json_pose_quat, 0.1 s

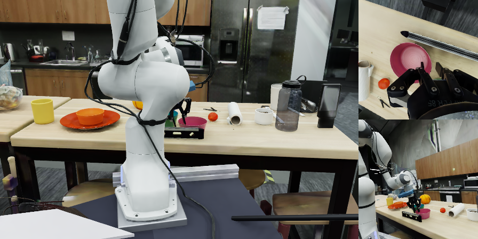R 305 -168 44, 0 -24 -97, -2 97 -24, 37. Camera -806 75 443, 93 -20 -32, -21 -98 0
{"arm": {"position": [0.305, -0.168, 0.044], "rotation": [0.002, 0.008, -0.992, 0.123], "gripper": 0.037}}

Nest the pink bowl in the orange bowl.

{"arm": {"position": [0.305, -0.168, 0.045], "rotation": [-0.001, 0.004, -0.992, 0.124], "gripper": 0.000}}
